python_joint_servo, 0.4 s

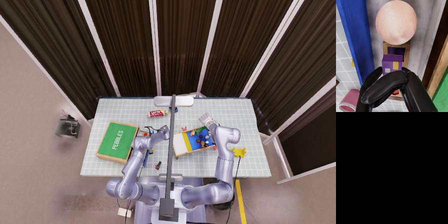R joints 100 -58 -35 -99 -31 30 -18, 474 -248 183, -25 -1 -97, 86 47 -23, 20, tips -27 95 105, -49 112 132, -43 80 79, -55 82 65, -70 76 55. L joints -104 -110 6 -37 69 -91 238, 339 228 64, 19 -15 -97, 16 98 -12, 33, tips 26 91 115, 51 114 137, 44 69 83, 55 73 67, 70 70 57. Camera -106 -2 1348, 51 3 -86, 4 -100 -1
right.servo_j([1.748, -1.013, -0.615, -1.724, -0.535, 0.519, -0.318])
right.gripper.move(0.020)
right.move_thumb(-0.027, 0.095, 0.105)
right.move_index(-0.049, 0.112, 0.132)
right.move_middle(-0.043, 0.080, 0.079)
right.move_ring(-0.055, 0.082, 0.065)
right.move_little(-0.070, 0.076, 0.055)
left.servo_j([-1.812, -1.920, 0.108, -0.644, 1.204, -1.580, 4.156])
left.gripper.move(0.033)
left.move_thumb(0.026, 0.091, 0.115)
left.move_index(0.051, 0.114, 0.137)
left.move_middle(0.044, 0.069, 0.083)
left.move_ring(0.055, 0.073, 0.067)
left.move_little(0.070, 0.070, 0.057)

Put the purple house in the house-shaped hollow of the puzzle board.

right.servo_j([1.837, -1.055, -0.681, -1.736, -0.350, 0.510, -0.321])
right.gripper.move(0.000)
right.move_thumb(-0.027, 0.095, 0.106)
right.move_little(-0.070, 0.077, 0.055)
left.servo_j([-1.790, -1.991, 0.118, -0.548, 1.212, -1.580, 4.183])
left.gripper.move(0.000)
